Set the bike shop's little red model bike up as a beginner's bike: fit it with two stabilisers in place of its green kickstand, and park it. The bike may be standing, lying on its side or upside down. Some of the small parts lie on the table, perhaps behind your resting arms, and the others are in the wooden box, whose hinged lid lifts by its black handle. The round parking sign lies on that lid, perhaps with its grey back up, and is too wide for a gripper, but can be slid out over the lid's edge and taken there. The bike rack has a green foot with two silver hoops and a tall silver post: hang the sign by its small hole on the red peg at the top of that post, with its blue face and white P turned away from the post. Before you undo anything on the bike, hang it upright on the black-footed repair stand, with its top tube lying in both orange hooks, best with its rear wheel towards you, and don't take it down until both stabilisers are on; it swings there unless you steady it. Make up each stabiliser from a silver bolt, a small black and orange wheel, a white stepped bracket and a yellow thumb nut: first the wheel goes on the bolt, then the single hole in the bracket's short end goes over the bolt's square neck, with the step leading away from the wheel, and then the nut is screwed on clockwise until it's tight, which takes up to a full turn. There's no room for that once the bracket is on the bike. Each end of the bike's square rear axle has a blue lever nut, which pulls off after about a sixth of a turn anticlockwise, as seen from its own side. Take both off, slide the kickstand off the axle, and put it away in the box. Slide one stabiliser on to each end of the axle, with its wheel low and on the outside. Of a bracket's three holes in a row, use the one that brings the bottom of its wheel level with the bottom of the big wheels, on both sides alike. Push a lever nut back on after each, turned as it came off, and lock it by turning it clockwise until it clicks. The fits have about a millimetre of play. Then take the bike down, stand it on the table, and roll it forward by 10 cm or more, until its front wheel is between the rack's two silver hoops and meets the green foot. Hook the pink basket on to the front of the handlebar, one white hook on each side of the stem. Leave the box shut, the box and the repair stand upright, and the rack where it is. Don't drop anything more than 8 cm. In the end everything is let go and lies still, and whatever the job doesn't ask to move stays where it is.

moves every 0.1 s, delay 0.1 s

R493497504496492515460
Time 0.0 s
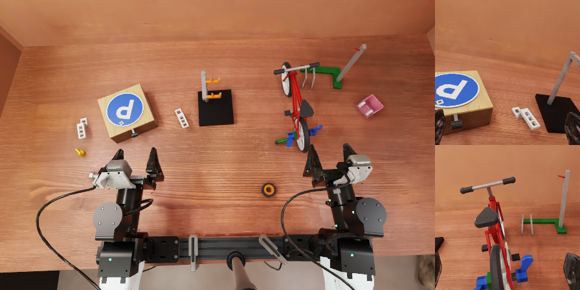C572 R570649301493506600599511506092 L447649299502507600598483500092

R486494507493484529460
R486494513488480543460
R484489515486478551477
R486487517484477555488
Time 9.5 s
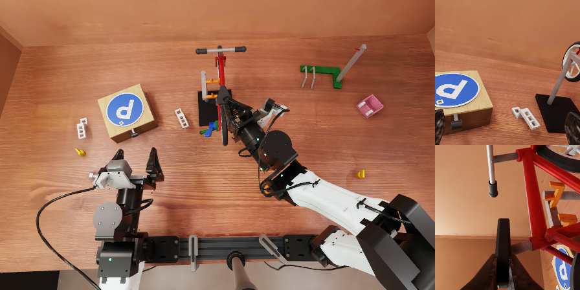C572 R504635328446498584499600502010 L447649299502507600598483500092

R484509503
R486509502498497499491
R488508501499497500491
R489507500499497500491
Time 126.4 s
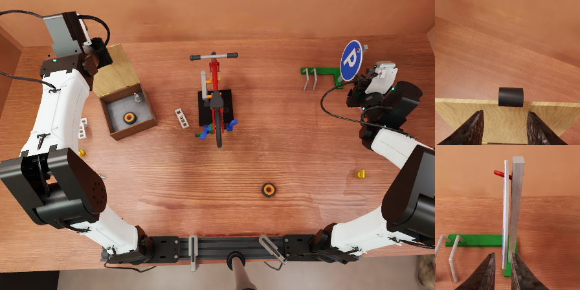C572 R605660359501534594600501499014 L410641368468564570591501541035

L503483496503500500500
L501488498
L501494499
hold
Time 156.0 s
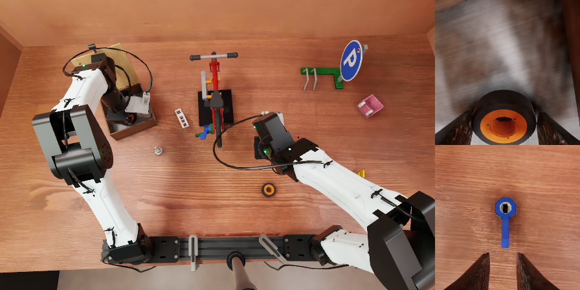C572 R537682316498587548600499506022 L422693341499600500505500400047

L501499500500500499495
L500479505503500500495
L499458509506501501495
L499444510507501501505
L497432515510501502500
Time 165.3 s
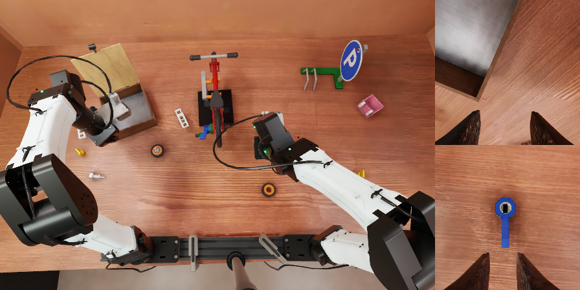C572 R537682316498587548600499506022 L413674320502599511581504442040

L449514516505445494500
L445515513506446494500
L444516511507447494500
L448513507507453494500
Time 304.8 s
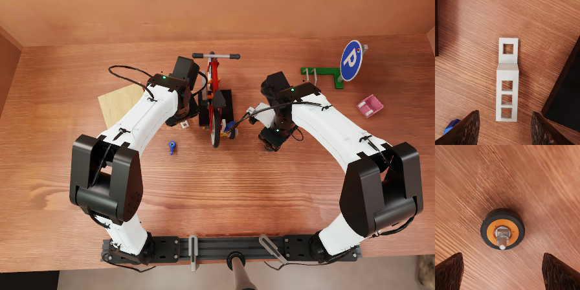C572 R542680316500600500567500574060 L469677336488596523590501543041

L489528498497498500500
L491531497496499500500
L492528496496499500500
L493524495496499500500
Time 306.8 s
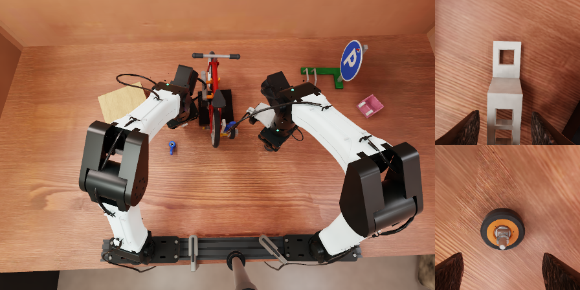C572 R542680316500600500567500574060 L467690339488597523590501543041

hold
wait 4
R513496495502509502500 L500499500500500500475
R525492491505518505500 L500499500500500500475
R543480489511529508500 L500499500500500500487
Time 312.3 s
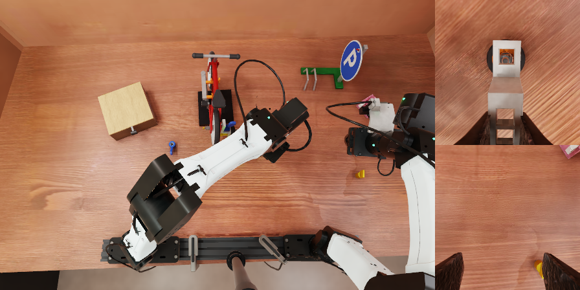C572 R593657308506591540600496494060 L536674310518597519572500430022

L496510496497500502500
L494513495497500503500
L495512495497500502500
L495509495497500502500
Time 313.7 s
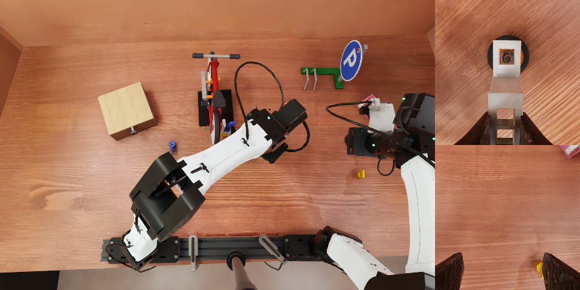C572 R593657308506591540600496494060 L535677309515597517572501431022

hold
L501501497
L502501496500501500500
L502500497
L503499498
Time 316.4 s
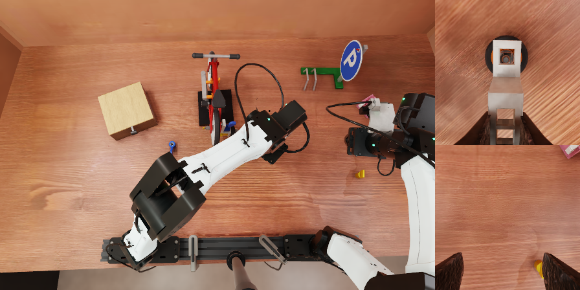C572 R593657308506591540600496494060 L535678310517597518572500430022

L494515499
L493517498
L491521497497499503500
L489521495496499504500
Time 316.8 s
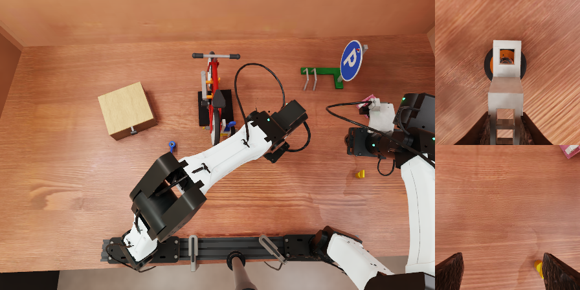C572 R593657308506591540600496494060 L537678311520596520572500430022

L487521493495499505500
L486521492495500506500
L486521492495500506500
L486521492495500506500
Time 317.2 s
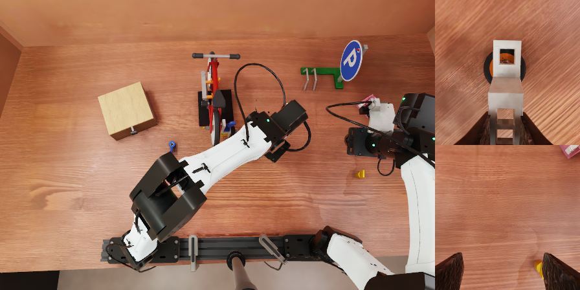C572 R593657308506591540600496494060 L538678312521595521572500430022

L485521492495499506500
L487520492495500506500
L488520492495500506500
L489520492495500505500
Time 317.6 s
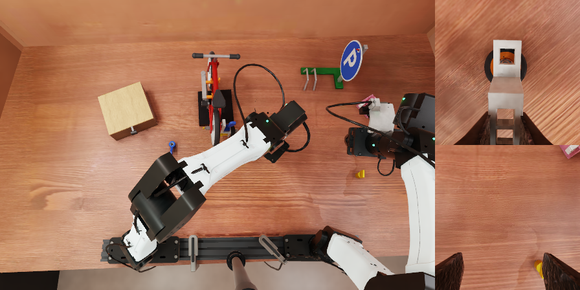C572 R593657308506591540600496494060 L537678311520596521572500431022

L489520492495500505500
L489520492495500505500
L490519492495500505500
L490519492495500505500
L490519493495500505500
L490519493495500505500
L490519493495500505500
L490519493495500505500
L491519493495500505500
L491519493495500505500
L491519493495500505500
L492518493495500505500
L492518493495500505500
L492518494495500505500
L492518494495500505500
L492518494495500505500
L492518494495500505500
L492518494495500505500
L500500500500500500500
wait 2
L498501500
L499495501
L500488501500500500500
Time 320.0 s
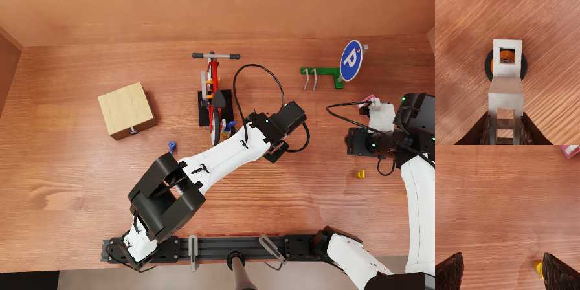C572 R593657308506591540600496494060 L537678311520596521572500431022

L501489501
L502489503501500499500
L503489503
L504489504
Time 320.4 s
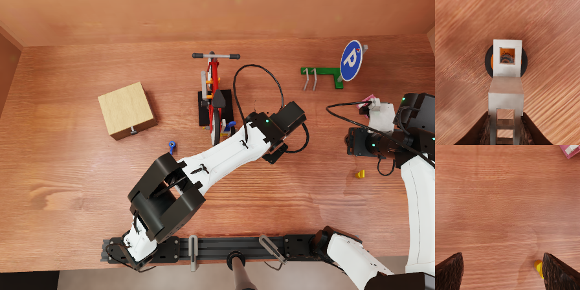C572 R593657308506591540600496494060 L535678310518597519572500430022

L505488505502500498500
L505488505502500498500
L505489505502500498500
L506489506503500497500
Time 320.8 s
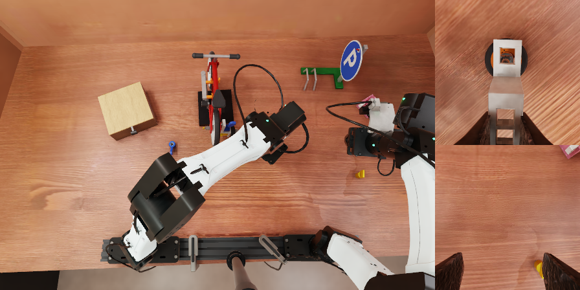C572 R593657308506591540600496494060 L535678309517597518572500430022

L507489506503500497500
L506490506503500497500
L505492505502500498500
L502496503
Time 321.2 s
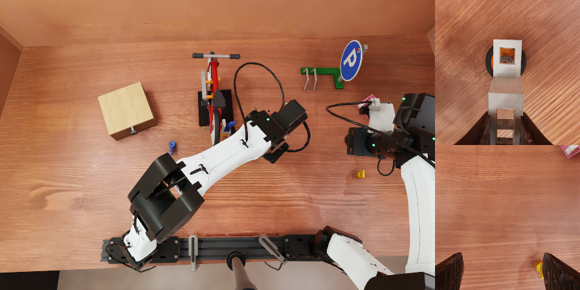C572 R593657308506591540600496494060 L536677310518596519572500430022

L501497502
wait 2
L497503498500500501500
L494506495498499502500
L493507494498499503500
L492507493497499503500
L491508492497500504500
L490508491497500504500
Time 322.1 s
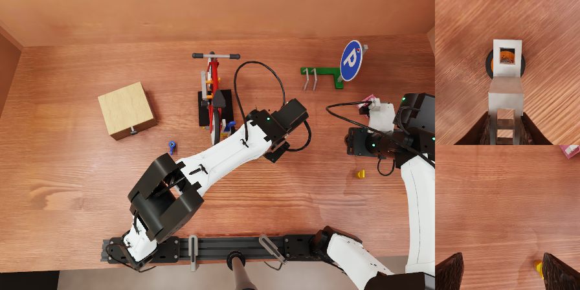C572 R593657308506591540600496494060 L536676310518596519572500430022

L491508492497500504500
L492508492497500503500
L492507493497500503500
L493507493498500503500
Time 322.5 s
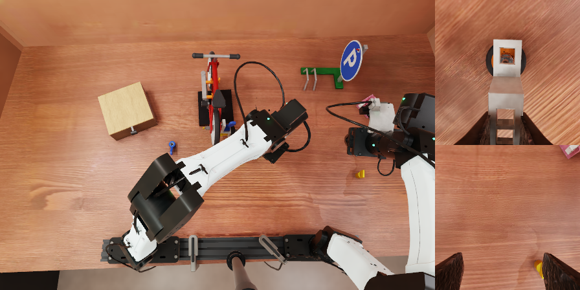C572 R593657308506591540600496494060 L536676310518597519572500430022

L493507494498500503500
L493507493498500503500
L493507494498500503500
L494506495
L497503497
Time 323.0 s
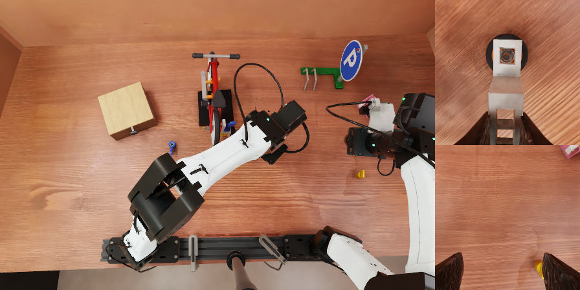C572 R593657308506591540600496494060 L534678309516597517572501430022

L498501499
hold
hold
L500499500
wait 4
L501506502
L502512502
L502514502
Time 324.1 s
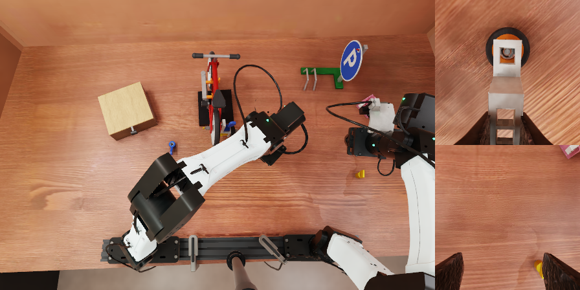C572 R593657308506591540600496494060 L534679308515597517572501430022

L502513502
L501514501
L500515501
L500514501
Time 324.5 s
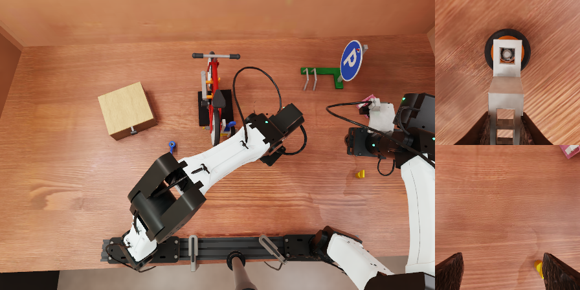C572 R593657308506591540600496494060 L534680308516597517572501430022

L500511501
L501509501
L501510501
L501510501
L501509502
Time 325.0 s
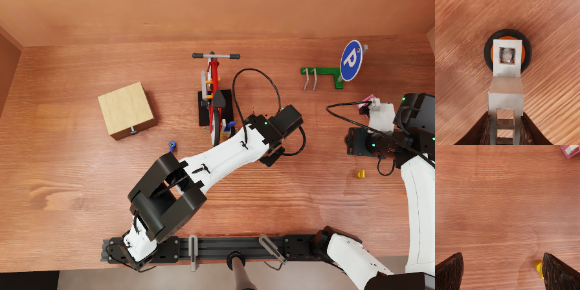C572 R593657308506591540600496494060 L534681308516597517572501430022

L500509501
L500507501
L500505500
hold
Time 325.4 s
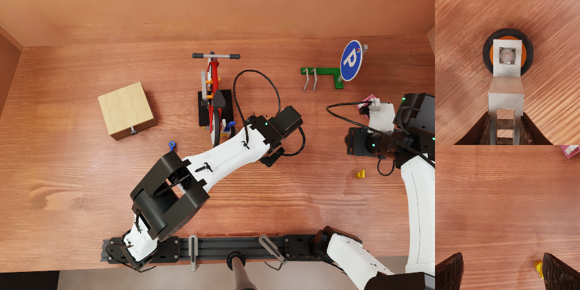C572 R593657308506591540600496494060 L534683308515597517572501431022

hold
hold
R511509493493501500462 L500501500500499500518
R523517486487501500462 L500501500500499500518
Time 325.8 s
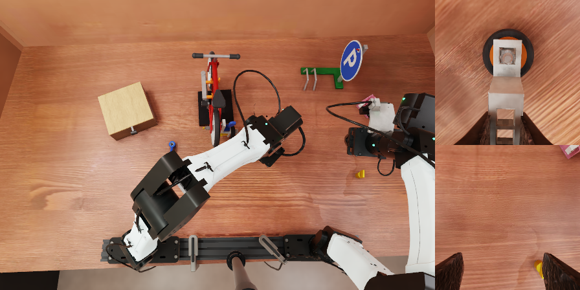C572 R594657307506591540600496494051 L534683309515597517572501431025

R534533474478503502481 L500501500500499500511
R539541469475503503500
R537539470477503503500 L502478499502500497500
R533535473479502503500 L505456498504501495500
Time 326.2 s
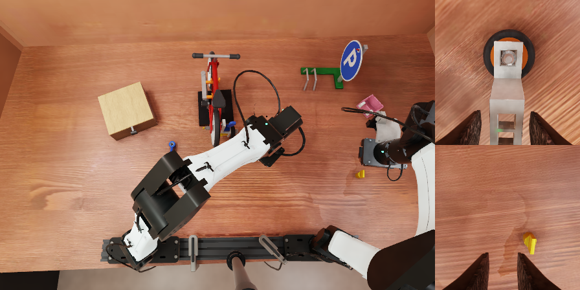C572 R605671296502599513599500486023 L534683309515597517572501431039

R523523481486502502500 L502445495504500495500
R517514489491501502500 L504434495506499492500
R511503496496500500500 L504430481512501484500
R507500500 L498433464514503480500
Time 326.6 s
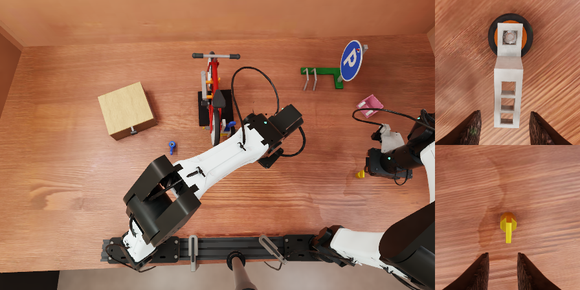C572 R610678290499600501598501482023 L532673306517597519573501431039

R505498502 L491435446517508474500
R504498503 L491438443519511470500
R504498503 L488447449523511468500
R503498503 L487456455525510468500
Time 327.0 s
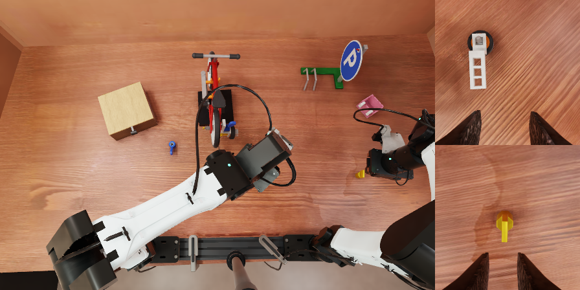C572 R611678291500600501598500482023 L530654288551578536564494423039

R502499502 L482491483525502474500
L480521508524495478500
L480555527518489489500
L480573534512487498500
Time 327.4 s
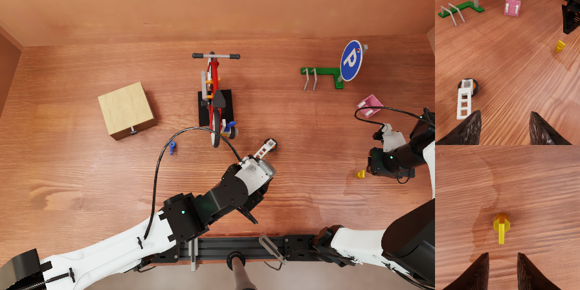C572 R612678291500600500599500483023 L528655286573541555562494422039

L483568536508487502500
L485558532507489502500
L490540521506493501500
L493532513503496502500
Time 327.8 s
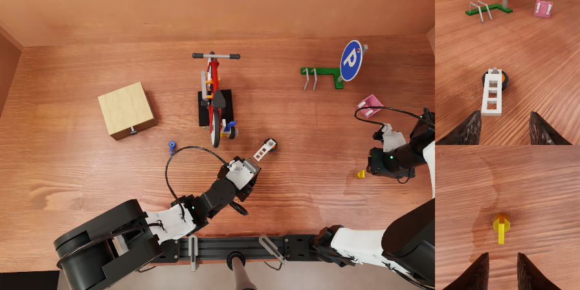C572 R612678291500600500599500483023 L525676297567534566571497430039

L496517507502498502500
L498505506
L498497505
L499495505
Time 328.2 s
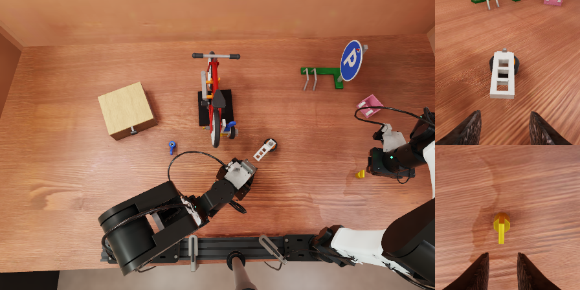C572 R612678291500600500599500483023 L524681297565535567572498431039

L499495504
L499495504
L499495503
L500495503
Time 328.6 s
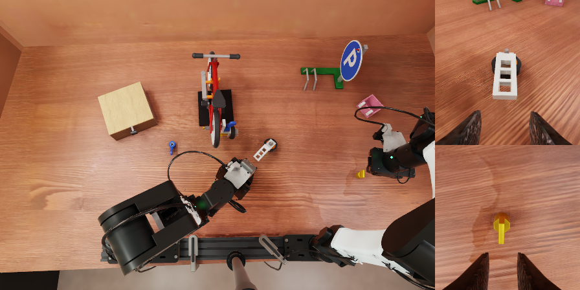C572 R612678291500600500599500483023 L524681298565535568572499431039

L501495502
L501496501
L502496500
L502496500
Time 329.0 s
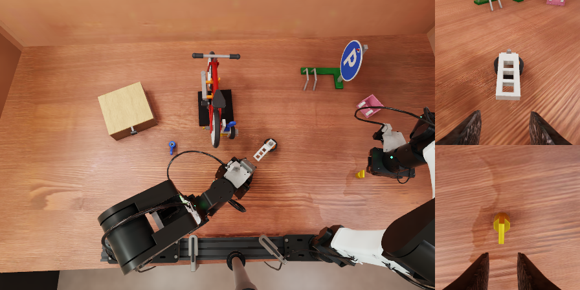C572 R612678291500600500599500483023 L523681298564535568573500431039

L502496500
L502496500
L501497500
hold
hold
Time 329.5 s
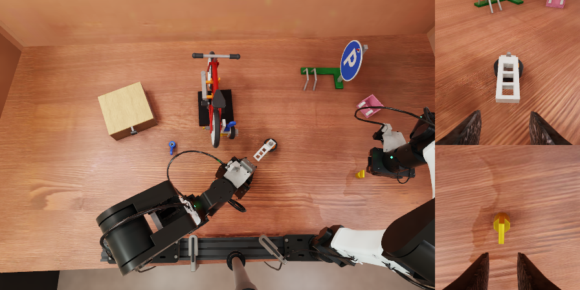C572 R612678291500600500599500483023 L523680298565534568573500431039

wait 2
R497510498500501501500 L510500505500501499500
R494521496499502502500 L520500511500503497500
R492529495499502502500 L523502516500502497500
R490534491497502503500 L519510516
R491529491497502503500 L512515512498501502500
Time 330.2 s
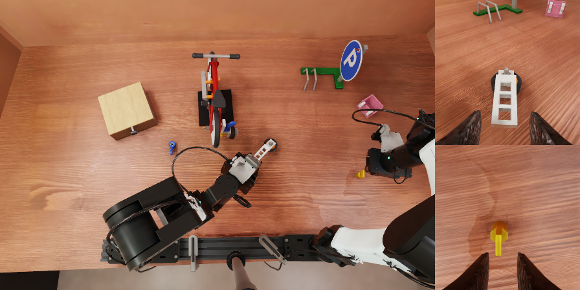C572 R612682292501600501599499483023 L528679302565531569573499431039

R493524493498501502500 L509517509498501503500
R495519495 L506514505498501502500
R496516495 L504513503498502502500
R495513494 L503509502
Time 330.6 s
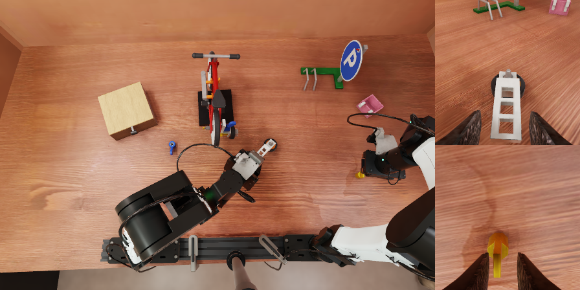C572 R612688292501600501598500482023 L529681305564532569573499432039

R494511494 L504508502
R494509494 L505507501
R494508493 L505507501
R494508493 L503506500
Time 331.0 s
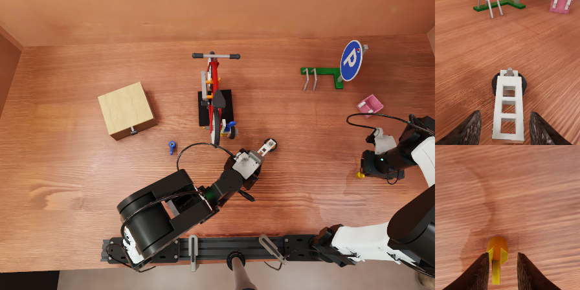C572 R613688292500600501598500482023 L530682305565532569573499432039

R494508493 L502504500
R494507494 L501502500
R496504496
R498502499
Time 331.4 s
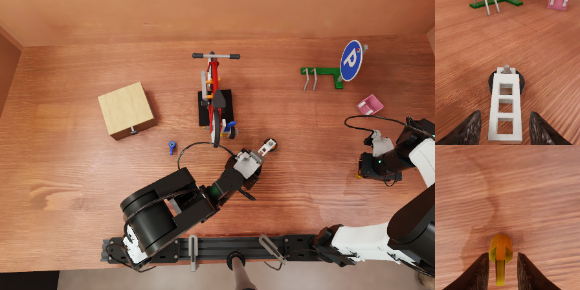C572 R611690291499600499598501482023 L531683305566533568572499431039

hold
hold
hold
R499500500501500500483 L500501500500499500477
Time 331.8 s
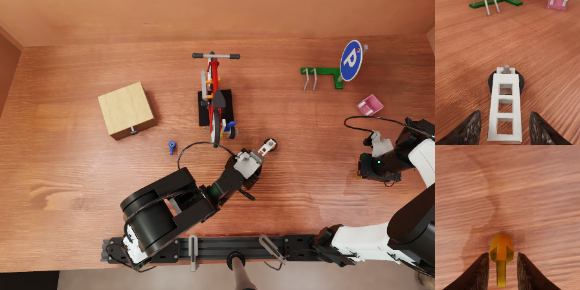C572 R611690291499600499598501482023 L531683305566533568572499431039

R499500500501500500483 L500501500500499500477
R499499500501500500494 L500500500500499500489
L500500500500500500495
R502483504503501499500 L501497500497500503494
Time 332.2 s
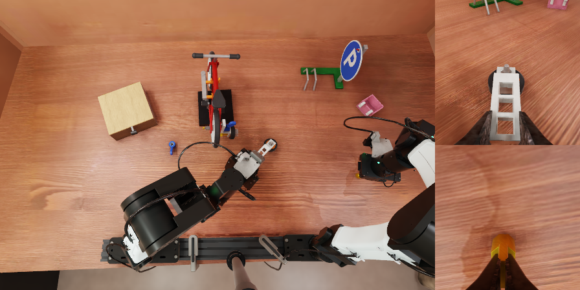C572 R611691291499600499598501482006 L531683305566533568572499431022

R505468507504501497500 L503494501493500507494
R492456514505497497506 L501493501495500505505
R481447524507492496500 L499495500
R458455533507484496500 L498498499
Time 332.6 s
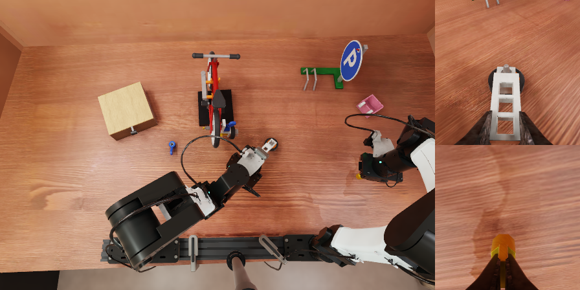C572 R606683291498600498599501485006 L532682306563540566572501431022

R441466536507479497500 L498498499
R430476536504476498500 L498498499
R428479534502475499500 L498498499
R428478536503475499500 L498498499
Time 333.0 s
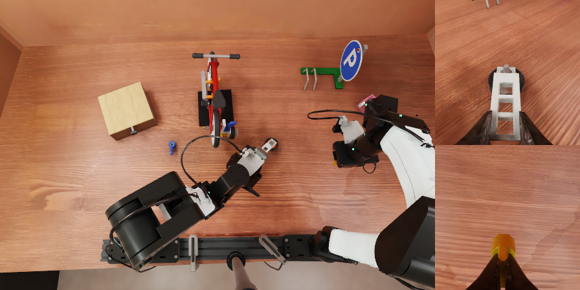C572 R586677299500600499599501512006 L532682306563540566572501431022

R427479536503475500500 L498498499
R428482533502476500500 L498498499
R430482532502477500500 L499498499
R438485530502480500500
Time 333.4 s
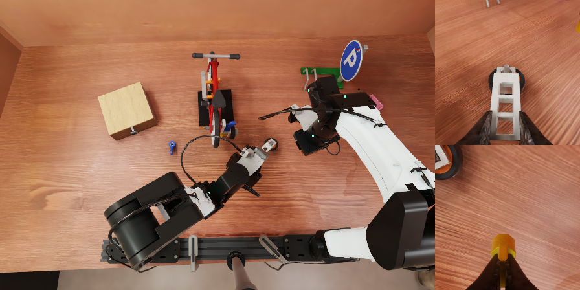C572 R558672309500600499589500546006 L531682306563540566572500431022

R444488528503481501500
R462501519502488500500 L498501499
R476513511501492500500 L498501499
R489511507500496500500 L499501499
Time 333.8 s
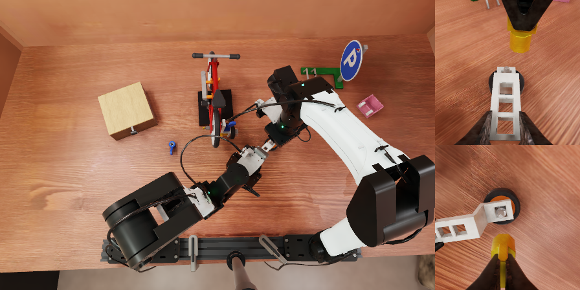C572 R543673314500600499580500560006 L531682306563540566572500431022

R495505505
R497501502
R497500502
R497500502
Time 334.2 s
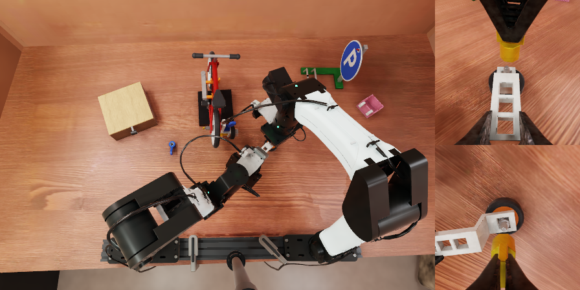C572 R543675315500600499580500560006 L531682306563540566572500431022

R497500502
R498500502
R498499503
R499498503
R499497503
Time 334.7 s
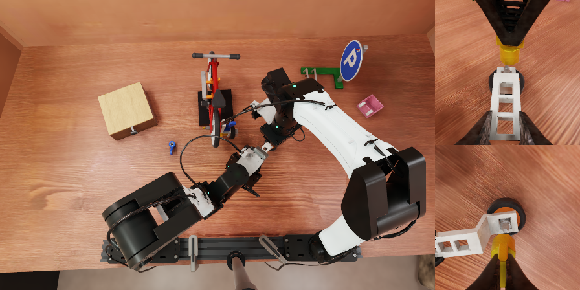C572 R542675315501600499580500561006 L531682306563540566572500431022

R499497503
R499497503
R499497503
R499497502
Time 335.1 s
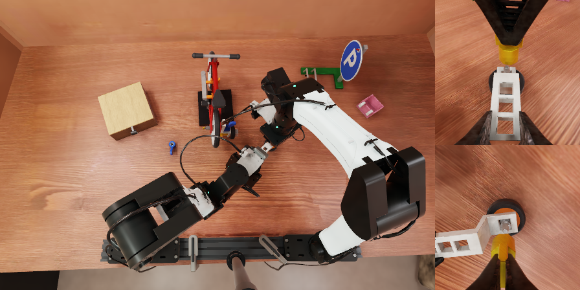C572 R542675315500600499579500561006 L531682306563540566572500431022

R500499501
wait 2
R502503501
R503507501
R503511501
